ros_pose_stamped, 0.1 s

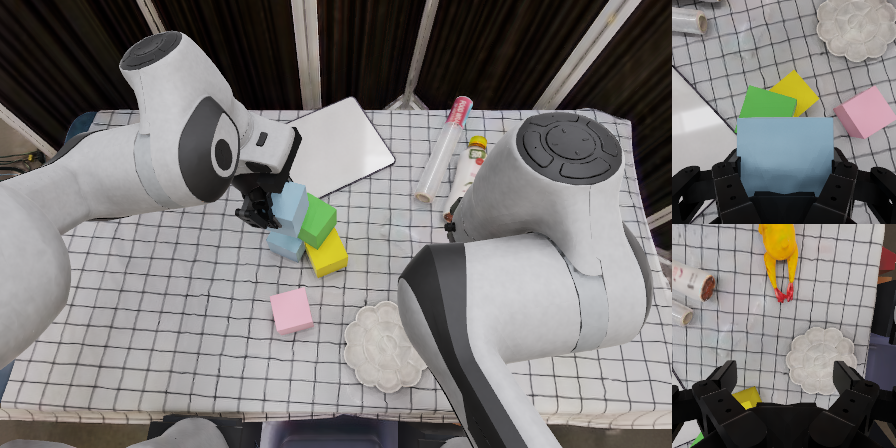R 322 -173 278, 3 -7 -100, -99 -10 -2, 85. L 426 110 223, -6 -30 -95, -98 22 -1, 61. Camera 147 3 839, 37 2 -93, 7 -100 1
right_pose: {position: {x: 0.3216, y: -0.1730, z: 0.2777}, orientation: {x: 0.741, y: -0.671, z: 0.032, w: 0.016}}
right_gripper: {position: 0.0850}
left_pose: {position: {x: 0.4264, y: 0.1095, z: 0.2227}, orientation: {x: 0.618, y: -0.771, z: 0.098, w: 0.117}}
left_gripper: {position: 0.0614}

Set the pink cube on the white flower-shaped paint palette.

right_pose: {position: {x: 0.3151, y: -0.1384, z: 0.2498}, orientation: {x: 0.743, y: -0.668, z: 0.031, w: 0.027}}
left_pose: {position: {x: 0.3934, y: 0.1498, z: 0.2179}, orientation: {x: 0.607, y: -0.782, z: 0.086, w: 0.111}}
left_gripper: {position: 0.0214}
